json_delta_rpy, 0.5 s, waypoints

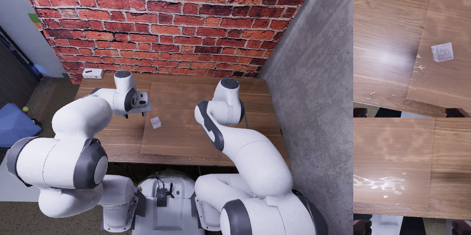R 330 -247 304, -2 0 -100, 1 -100 0, 78. L 398 174 246, -14 -2 -99, 16 -99 0, 78. Camera -125 -31 1111, 51 -2 -86, -1 -100 2

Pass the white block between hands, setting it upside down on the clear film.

{"left": {"position": {"x": 77.8, "y": -75.4, "z": -98.6}, "rotation": {"roll": -1.3, "pitch": 9.8, "yaw": 12.1}}}
